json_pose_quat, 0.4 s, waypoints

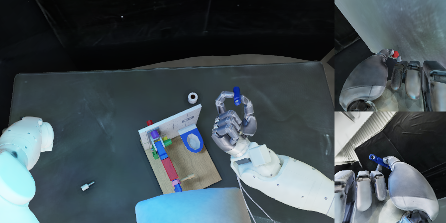R 453 -144 340, 58 -13 80, -23 -97 1, 14, tips -38 -85 195, -36 -104 194, -20 -77 98, -1 -80 91, 17 -86 81. L 496 530 33, 44 -3 -90, -41 88 -23, 18, tips -43 85 193, -43 111 194, -20 75 101, 1 78 94, 18 84 83. Camera 176 51 1037, 33 -2 -94, -6 -100 0
{"right": {"position": [0.453, -0.144, 0.340], "rotation": [0.110, 0.313, -0.033, 0.943], "gripper": 0.014, "thumb": [-0.038, -0.085, 0.195], "index": [-0.036, -0.104, 0.194], "middle": [-0.020, -0.077, 0.098], "ring": [-0.001, -0.080, 0.091], "little": [0.017, -0.086, 0.081]}, "left": {"position": [0.496, 0.530, 0.033], "rotation": [0.214, -0.231, 0.947, -0.068], "gripper": 0.018, "thumb": [-0.043, 0.085, 0.193], "index": [-0.043, 0.111, 0.194], "middle": [-0.020, 0.075, 0.101], "ring": [0.001, 0.078, 0.094], "little": [0.018, 0.084, 0.083]}}

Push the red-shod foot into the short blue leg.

{"right": {"position": [0.453, -0.144, 0.339], "gripper": 0.000, "thumb": [-0.039, -0.085, 0.195]}, "left": {"position": [0.496, 0.531, 0.047], "rotation": [0.215, -0.231, 0.947, -0.066], "gripper": 0.000, "ring": [0.000, 0.078, 0.094]}}
